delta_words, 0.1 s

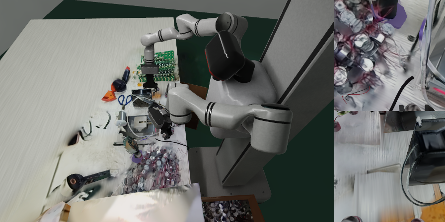R -100 903 832, -1 94 -34, -100 -1 2, 36. L -13 906 536, -16 98 -8, -49 -1 87, 37. Camera 924, 0 79 61, 100 0 0

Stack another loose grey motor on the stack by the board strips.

R right 1 down 2 near 2 tipaway 0 close 36 L right 2 down 2 cw 1 close 37
